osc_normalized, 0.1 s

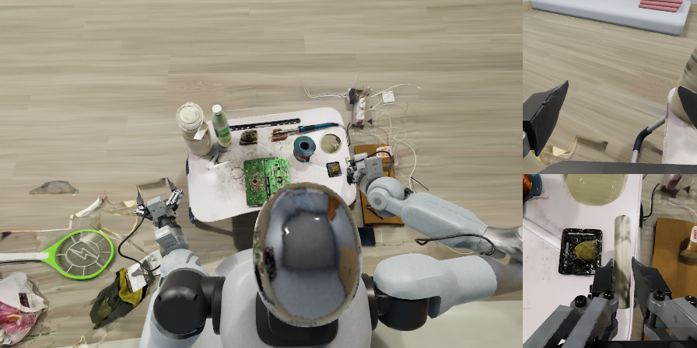R 426 -255 300, 56 9 -82, 18 -98 2, 16. L 339 394 438, 88 40 -26, 42 -91 0, 92. Camera -11 53 1513, 33 0 -94, -2 -100 -1

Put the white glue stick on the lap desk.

[-0.038, 0.160, 0.003, 0.008, 0.003, 0.029, 1.00, 0.000, 0.000, 0.000, 0.000, 0.000, 0.000, -1.00]
